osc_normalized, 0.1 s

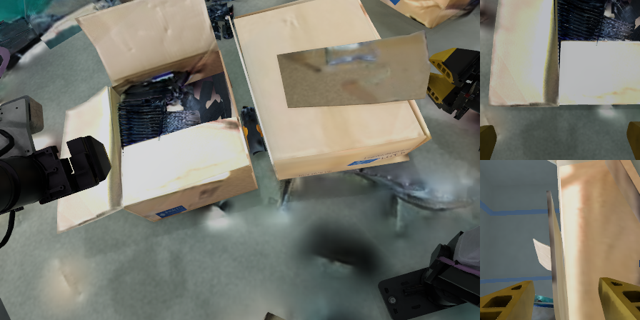R 345 -348 151, 88 48 -3, -2 -3 -100, 46. L 277 271 318, 50 -1 -87, 1 -100 1, 94. Camera 12 -3 720, 44 6 -90, -25 -95 -19

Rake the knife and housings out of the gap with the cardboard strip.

[0.015, 0.023, 0.006, 0.000, -0.003, 0.027, 0.05, 0.000, 0.000, 0.000, 0.000, 0.000, 0.000, -1.00]
